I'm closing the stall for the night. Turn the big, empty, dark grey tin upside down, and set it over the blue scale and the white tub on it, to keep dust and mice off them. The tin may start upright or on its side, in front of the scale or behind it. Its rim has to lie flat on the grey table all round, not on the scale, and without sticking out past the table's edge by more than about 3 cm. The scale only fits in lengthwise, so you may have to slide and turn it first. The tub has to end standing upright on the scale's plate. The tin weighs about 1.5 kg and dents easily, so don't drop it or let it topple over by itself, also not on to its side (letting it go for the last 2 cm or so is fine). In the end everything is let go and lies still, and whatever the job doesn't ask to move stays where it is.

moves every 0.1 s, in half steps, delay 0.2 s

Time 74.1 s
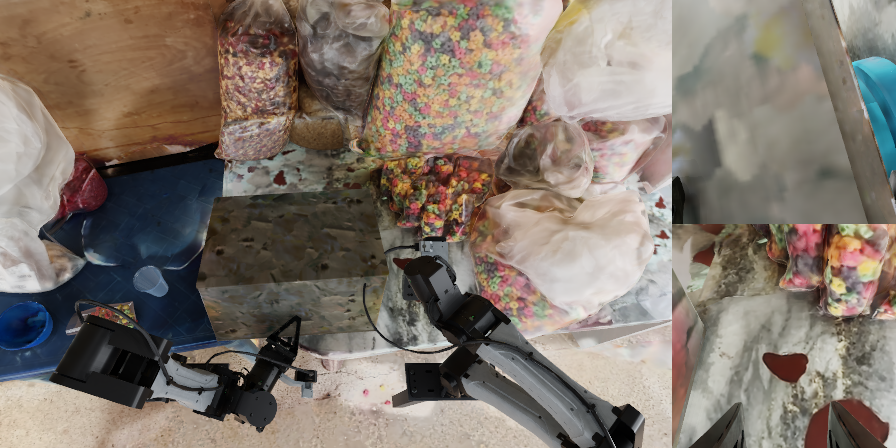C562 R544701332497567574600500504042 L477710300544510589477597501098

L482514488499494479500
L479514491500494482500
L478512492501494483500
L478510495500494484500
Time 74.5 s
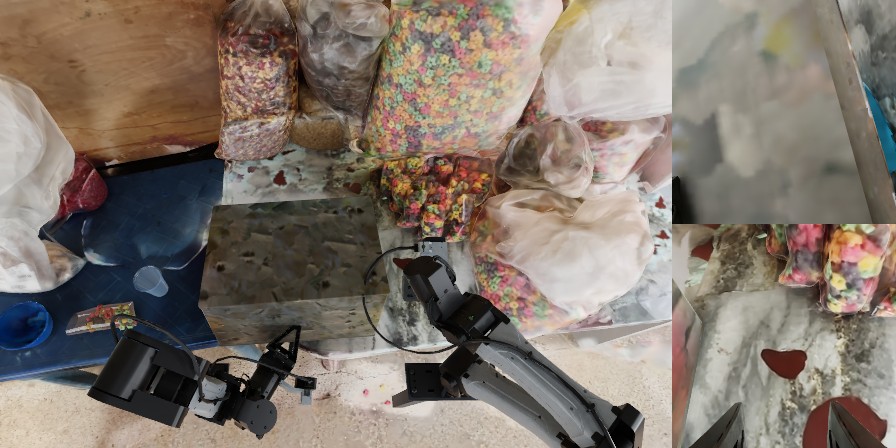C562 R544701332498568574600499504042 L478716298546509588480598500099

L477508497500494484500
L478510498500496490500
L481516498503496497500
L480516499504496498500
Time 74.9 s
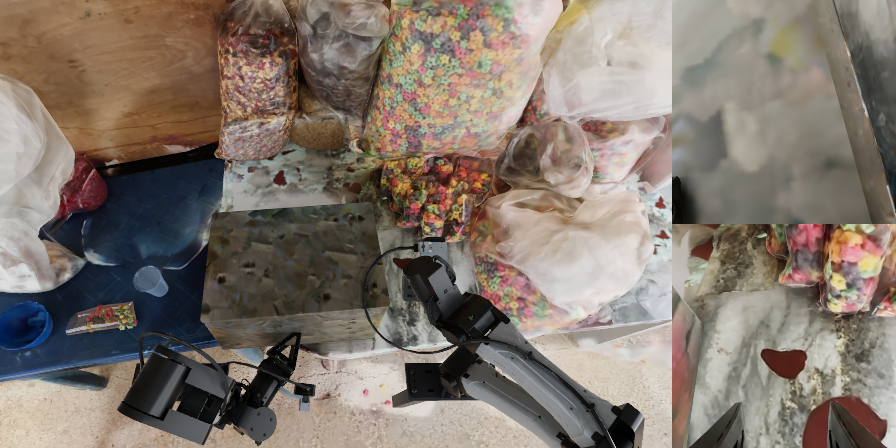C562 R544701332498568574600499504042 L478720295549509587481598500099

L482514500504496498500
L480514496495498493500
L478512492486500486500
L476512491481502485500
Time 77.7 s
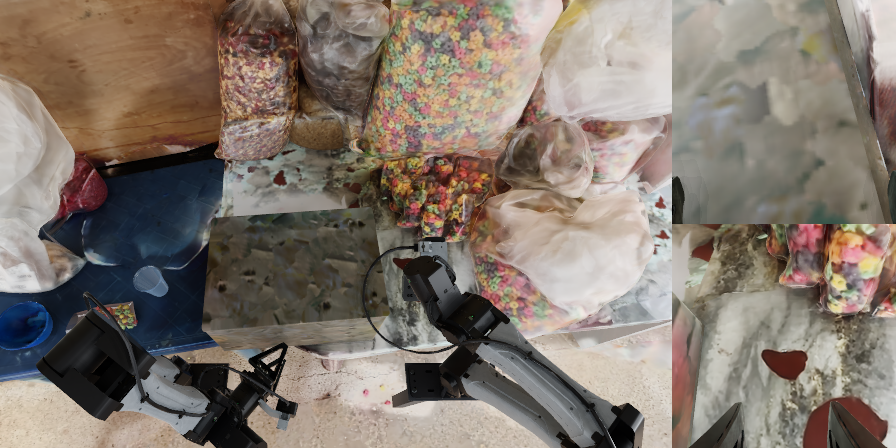C562 R544701332498568574600499504042 L472718287559517579487598488099

L470500533500474497500
L469498557501466498500
L469496575503464500500
L467494581504468501500
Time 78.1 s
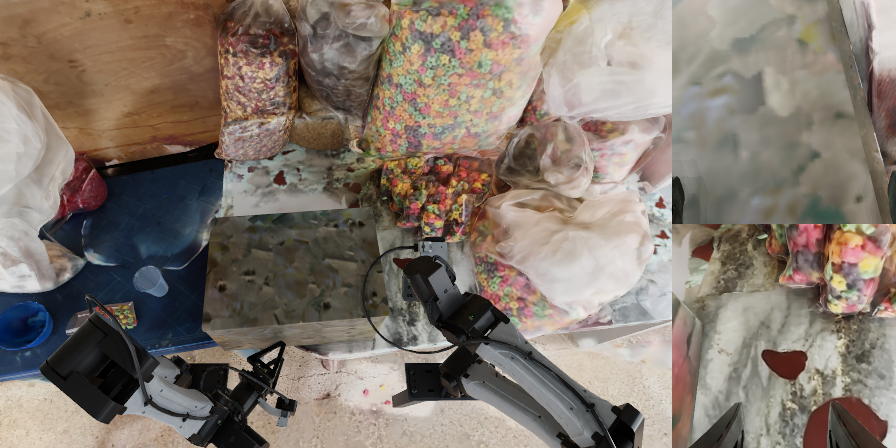C562 R544701332498568574600499504042 L471719289554518582489598485099

L477494569504472501500
L490494556504474501500
L499494551503476500500
L498494550503476500500
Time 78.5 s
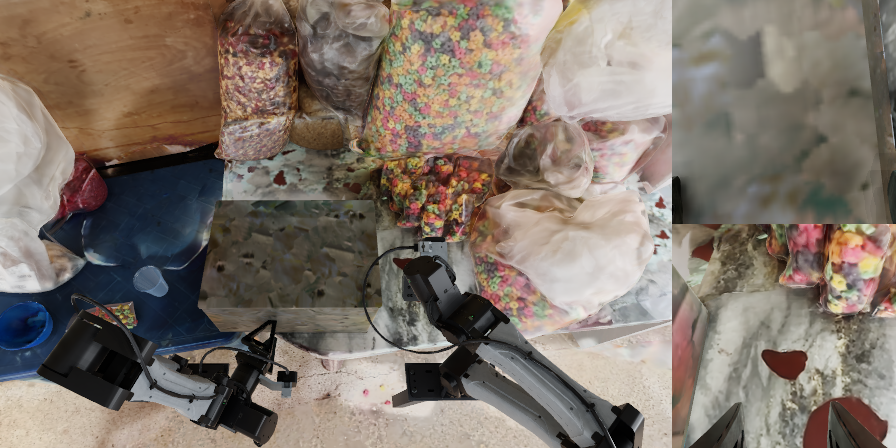C562 R544701332498568574600499504042 L465719301538518591491598484099

L495496553503478500500
L495498553502480501500
L495498556502480501500
L500496557500480500500
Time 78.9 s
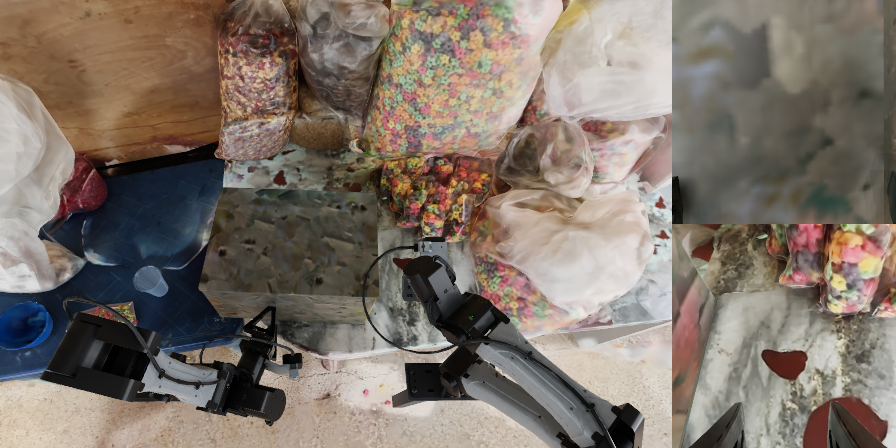C562 R544701332498568574600499504042 L464718308527517595493598484099

L504496558501482498500
L506494559500488497500
L507494558500492497500
L511490543499498494500
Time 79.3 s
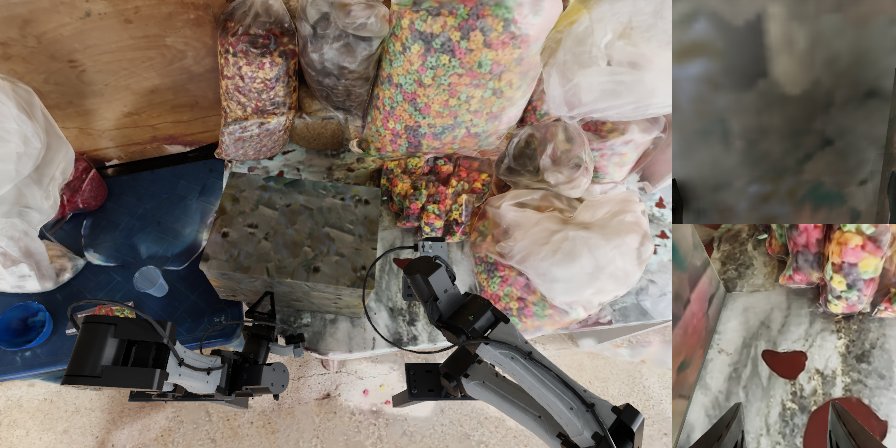C562 R544701332498568574600499504042 L462719317515517597493598484099

L518490528501500493500
L515490491501504493500
L508490468501504493500
L504490467501504493500
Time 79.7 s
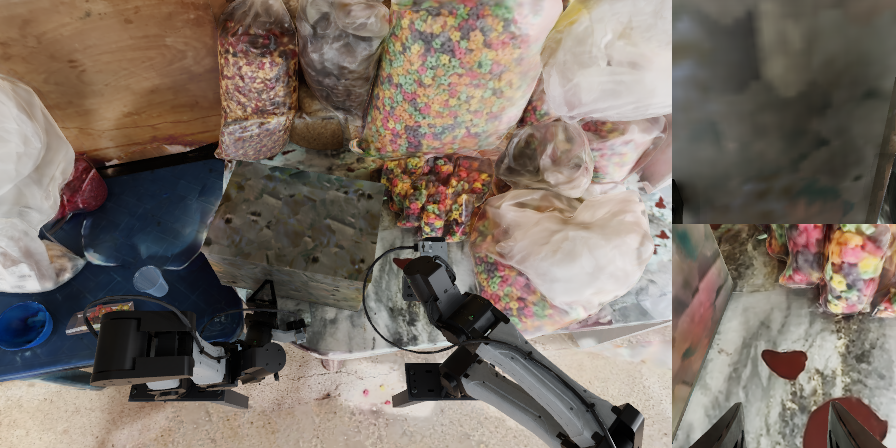C562 R544701332498567574600499504042 L461719323511517598493598483099

L494466456501504496500
L482448449503506500500
L481452461
L474476484505496507500
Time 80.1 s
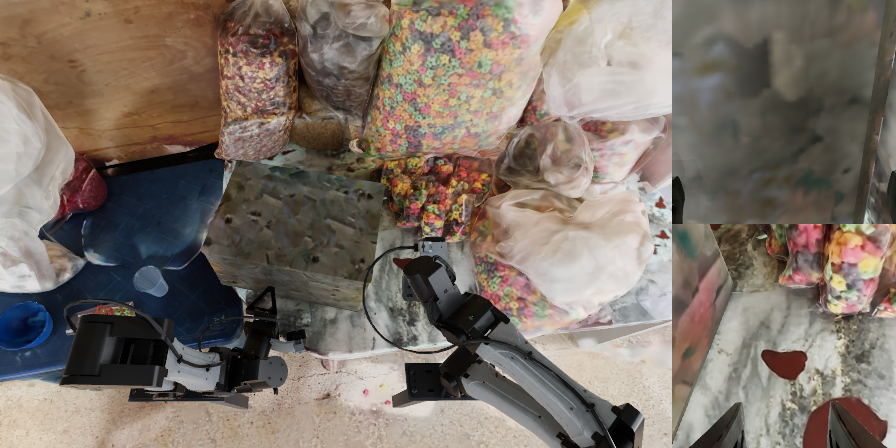C562 R544701332498567574600499504042 L464717316519518597496598482099

L468504505506490518500
L479502506505492512500
L493492505505494504500
L499488504506496499500
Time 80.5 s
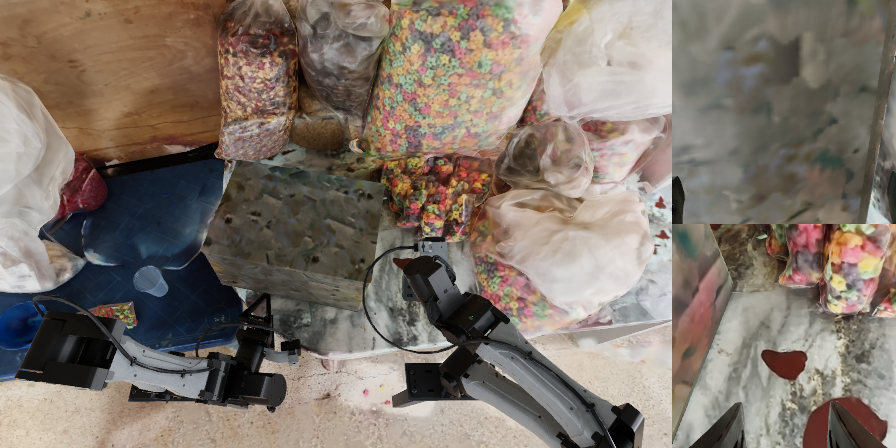C562 R544701332498567574600499504042 L462713312521519596495598481099

L503486503505496497500
L503486503505496497500
L503490503
L500496503
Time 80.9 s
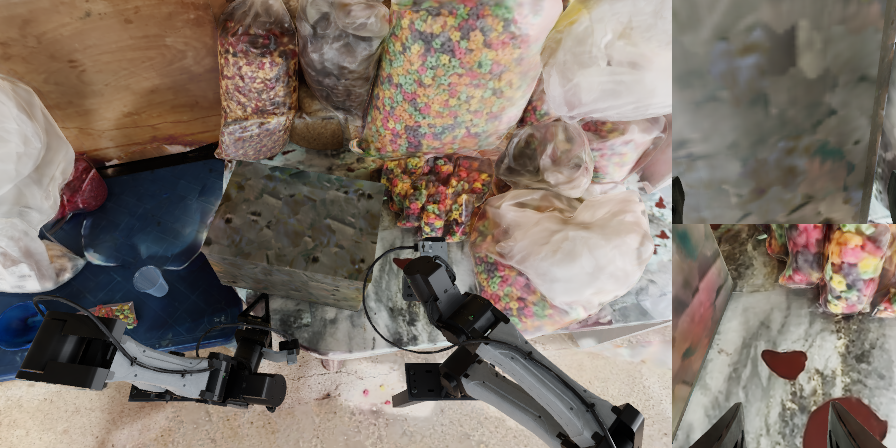C562 R544701332498567574600499504042 L461713312520518596494598482099

hold
hold
hold
hold
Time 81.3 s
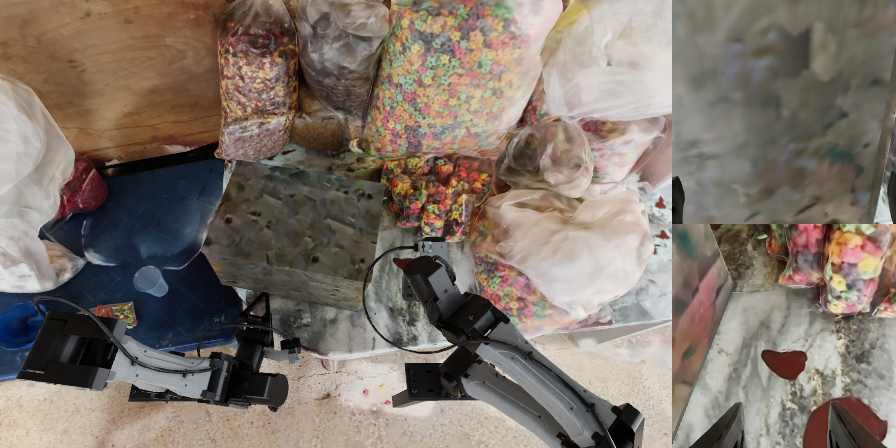C562 R544701332498567574600499504042 L461712312519517597495599484099

hold
hold
L497502500
L497504500
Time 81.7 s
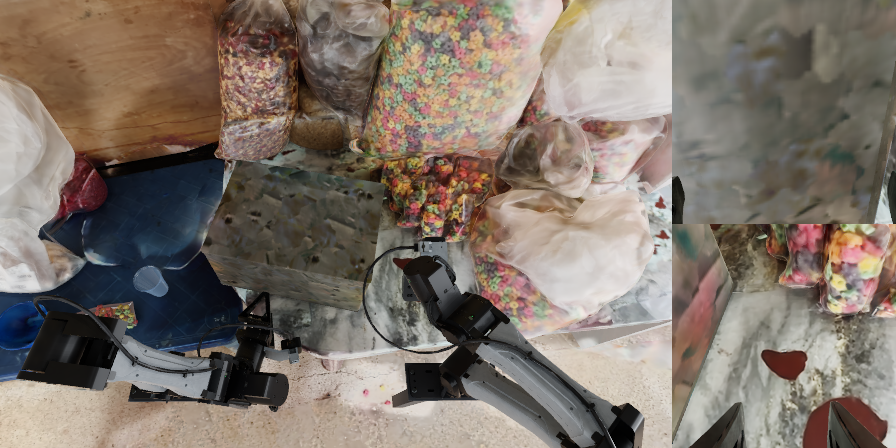C562 R544701332498567574600499504042 L461712312519517597496599484099

L496504499
L497502500
hold
hold
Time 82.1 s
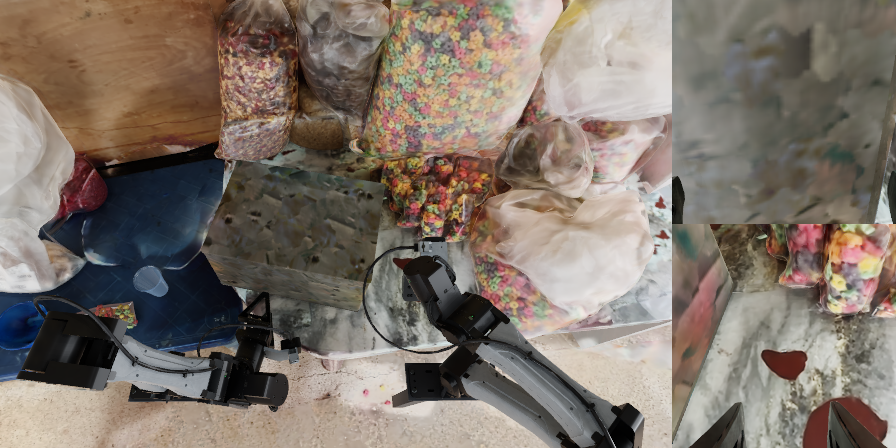C562 R544701332498567574600499504042 L461712312519517597495599484099

hold
hold
hold
hold
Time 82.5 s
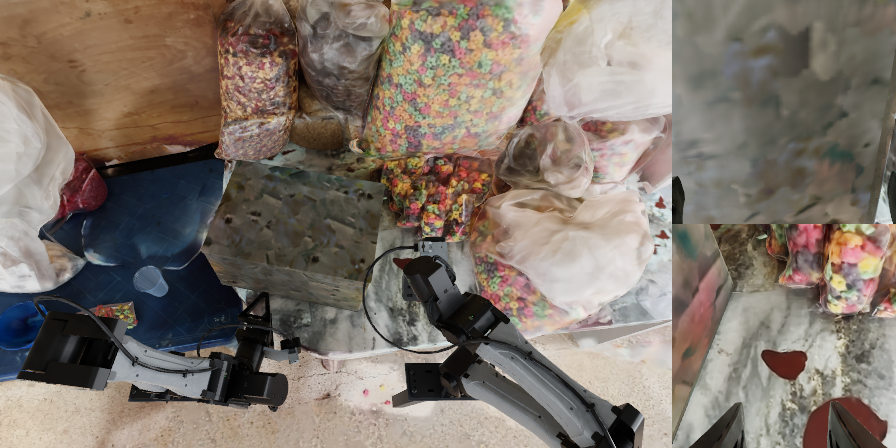C562 R544701332498567574600499504042 L461712312519517597495599484099

done
